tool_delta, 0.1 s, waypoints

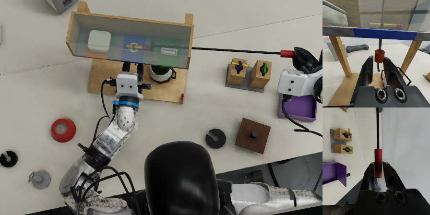R 299 819 348, -25 53 81, -3 -84 54, 16. L -64 938 392, 11 0 99, 99 -1 -11, 18. Camera 1085, 0 96 27, 100 0 0

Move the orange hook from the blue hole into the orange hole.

R498500500499500500484 L515500500500500500482
